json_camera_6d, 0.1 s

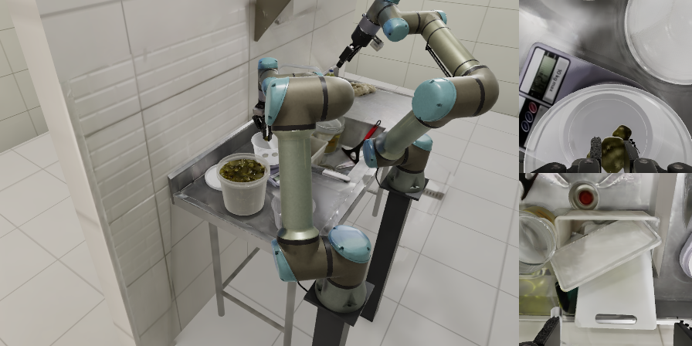R 344 -452 1541, -38 55 74, -57 49 -66, 88. L 33 -153 1559, 0 81 59, -88 -28 38, 19. Camera 951, 0 -81 -58
{"right": {"position": [0.344, -0.452, 1.541], "rotation": [0.728, 0.674, -0.125, -0.569, 0.492, -0.659], "gripper": 0.088}, "left": {"position": [0.033, -0.153, 1.559], "rotation": [-0.473, 0.516, -0.714, -0.881, -0.279, 0.381], "gripper": 0.019}}

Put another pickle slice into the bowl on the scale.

{"right": {"position": [0.344, -0.453, 1.541], "rotation": [0.728, 0.674, -0.125, -0.569, 0.492, -0.659], "gripper": 0.088}, "left": {"position": [0.033, -0.115, 1.586], "rotation": [-0.472, 0.515, -0.716, -0.882, -0.278, 0.381], "gripper": 0.019}}
